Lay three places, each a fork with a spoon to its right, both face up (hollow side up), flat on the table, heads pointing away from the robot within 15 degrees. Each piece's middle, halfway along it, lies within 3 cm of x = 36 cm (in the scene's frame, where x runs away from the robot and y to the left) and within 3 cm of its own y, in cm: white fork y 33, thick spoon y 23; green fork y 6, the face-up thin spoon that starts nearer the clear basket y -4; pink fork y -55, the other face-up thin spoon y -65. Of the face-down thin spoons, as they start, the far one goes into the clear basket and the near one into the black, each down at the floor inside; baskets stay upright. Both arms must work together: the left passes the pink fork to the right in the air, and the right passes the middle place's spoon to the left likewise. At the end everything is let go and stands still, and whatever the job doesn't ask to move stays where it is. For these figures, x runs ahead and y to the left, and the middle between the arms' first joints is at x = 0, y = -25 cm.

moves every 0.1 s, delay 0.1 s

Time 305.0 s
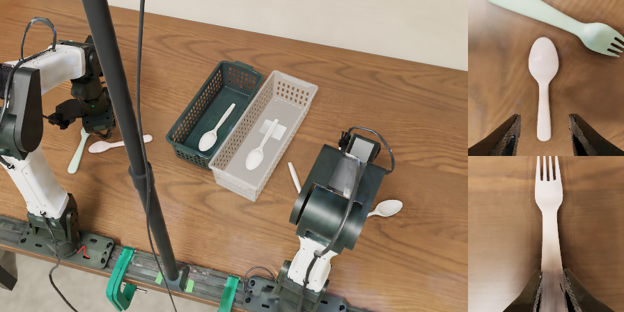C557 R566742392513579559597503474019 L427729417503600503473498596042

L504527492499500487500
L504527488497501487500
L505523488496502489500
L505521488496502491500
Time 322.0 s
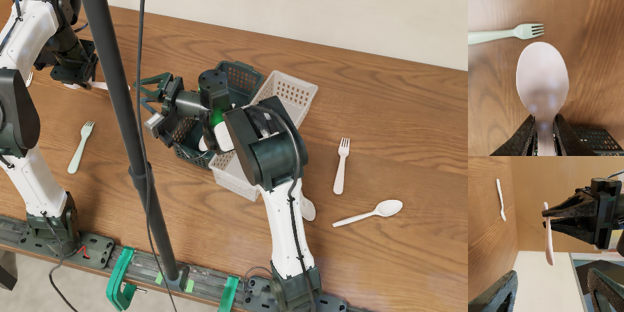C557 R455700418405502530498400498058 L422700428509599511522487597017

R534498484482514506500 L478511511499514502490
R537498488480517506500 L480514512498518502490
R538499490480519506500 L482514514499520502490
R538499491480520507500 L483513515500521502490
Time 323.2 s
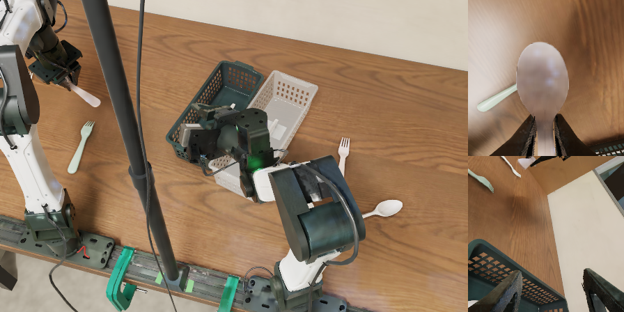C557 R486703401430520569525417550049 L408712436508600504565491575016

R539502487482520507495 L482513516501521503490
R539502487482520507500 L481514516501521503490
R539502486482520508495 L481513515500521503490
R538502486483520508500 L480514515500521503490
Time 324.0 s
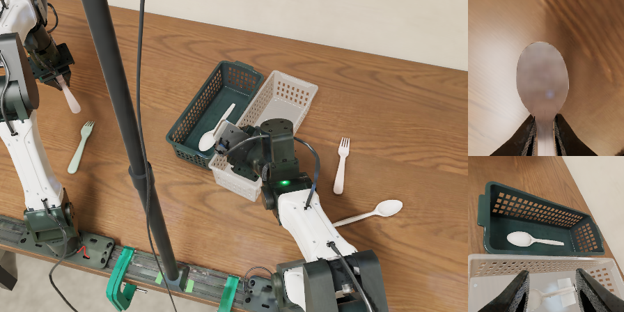C557 R507707390455547576554446565038 L402719442508600502587492549016

R533490493488519508495 L479515514500521504490
R532491492488518507500 L478516514499521504490
R532494491488518507495 L477516514499521505490
R532496491488518507500 L477517513499520505490
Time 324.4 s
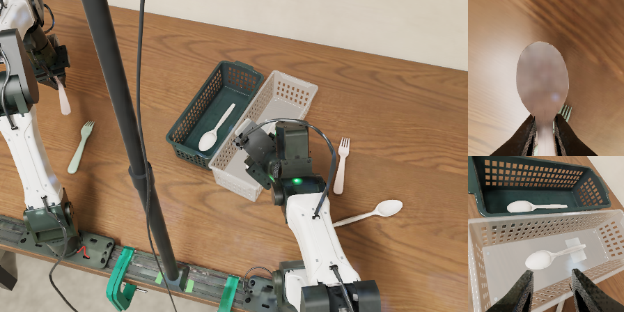C557 R517708385468560573569462562031 L398723445507600501595493531016

R531498491487518507500 L478517513499520505490
R530499491487518507500 L478517513500520505490
R529502492487518507500 L477518513500521504490
R528506491486517506500 L478518511499521504490
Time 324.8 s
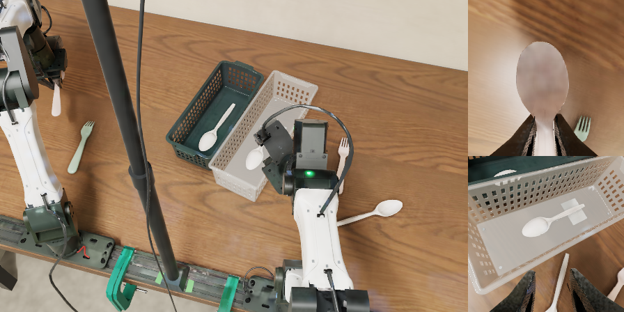C557 R529711380479573565584479550029 L393728448504600500599496511016

R527509491485517506500 L478519511499521504490
R527509491486517506500 L479520511499520505490
R527510492486517506500 L480520510499520505490
R524510493487515505500 L481519509499519504490
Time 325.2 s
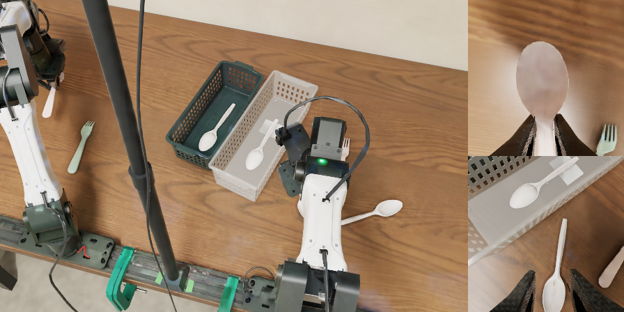C557 R537716376486584552593494536029 L390733451502600499600498493016

R518506496491511503500 L483516507498515504490
R512506498495508502500 L486517505499510503490
R509507499497506501500 L488517505499507503490
R507508499497505501500 L489518502498505502490
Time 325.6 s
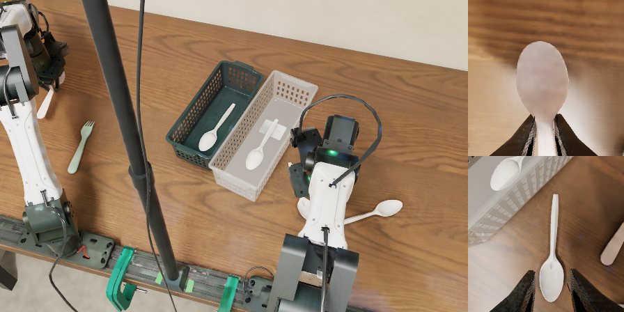C557 R541719375488588545596499528029 L388735453501600500598499482016

R506509499497504501500 L490520498497504502490
R505510497497504502500 L490520498497503502490
R504511497497503502500 L491520496497502502490
R503512496497503502500 L492521495496502501490
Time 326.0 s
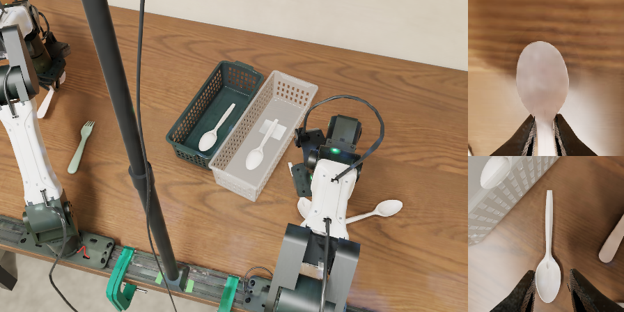C557 R543721376489589544597500524029 L387738455500600502598501479016

R502514494496503502500 L492522494495502501490
R501513493496503502500 L492520494495502501490
R500511493497502501500 L492517494496501501490
R500509493498502501500 L492514495496501501490
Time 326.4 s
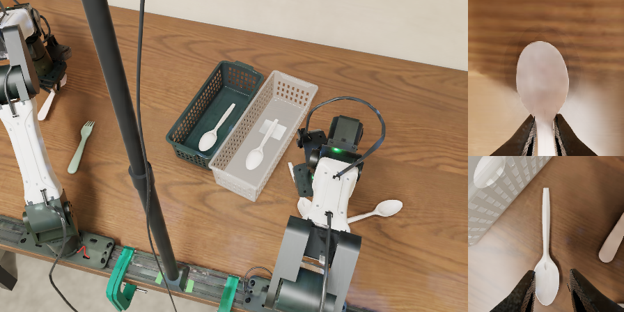C557 R544723376489590543597501522029 L387740454500600502598500478016

R500508493 L492513494496501501490
R500507494 L492513495496501501490
R500506494 L493513495496501501490
R499504495 L494511496497501501490
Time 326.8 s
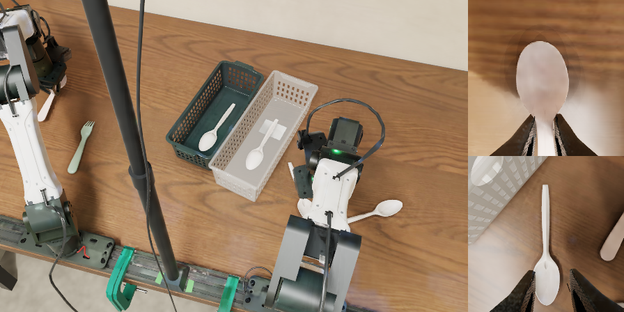C557 R544724375489590542598501522029 L386741454500600500598500478016

R499502497 L496505498
L498500500
hold
hold
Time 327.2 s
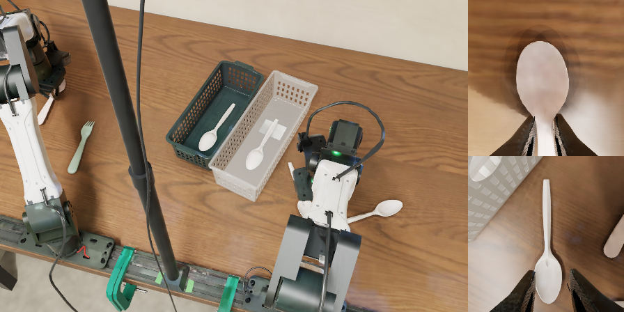C557 R544725374489590541598502521029 L385744453499600498597500477016

hold
hold
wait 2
R499508502
R498515504
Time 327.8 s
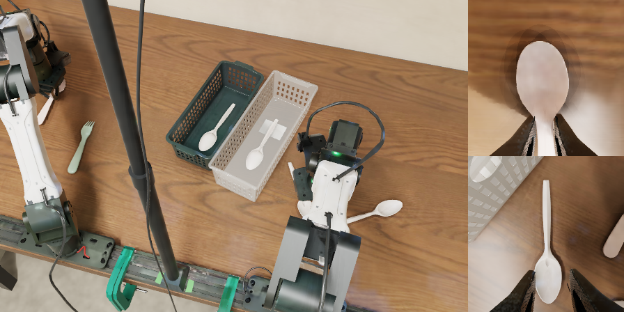C557 R544725375489590542598502521029 L385744453499600498597501477016

R496525506499499500500
R494531505497498501500
R492531504496498501500
R493521501497498501500
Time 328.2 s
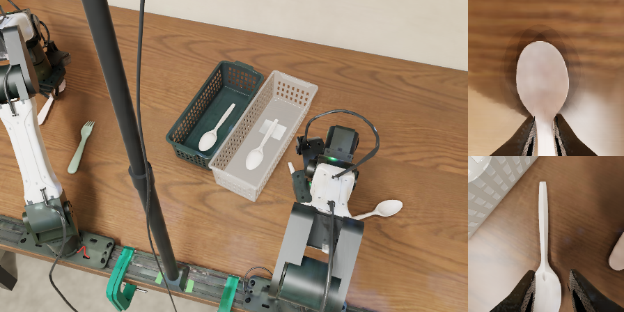C557 R544732377490589543598501521029 L385744453499600498597501477016

R495517500
R496516501
R496517500
R495516499497499500500
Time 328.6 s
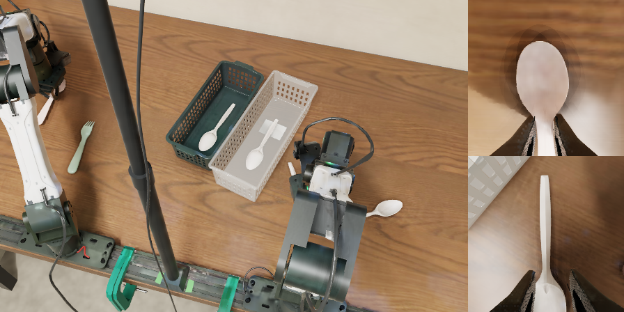C557 R543738378489590543598502521029 L385744453499600498597501477016

R496514500
R496513500
R496513499
R496513499
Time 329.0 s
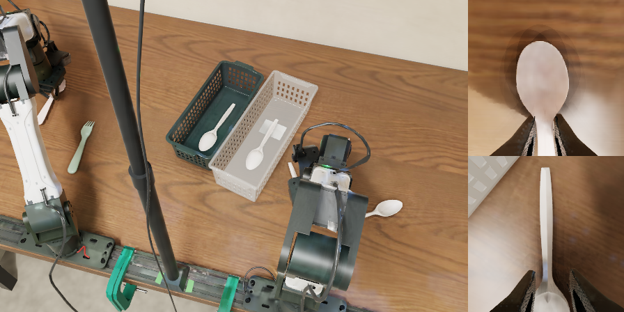C557 R543741378489590543598502521029 L385744453499600498597501477016

R496510499
R496507499
R497505500
R497504500
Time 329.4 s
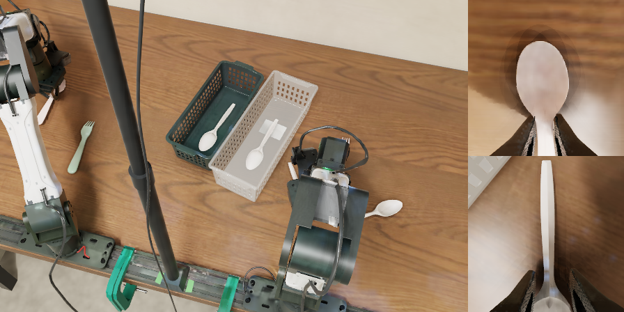C557 R543743378489590542598502521029 L385744453499600498597501477016

R497504500
R497504500
R498503500
hold
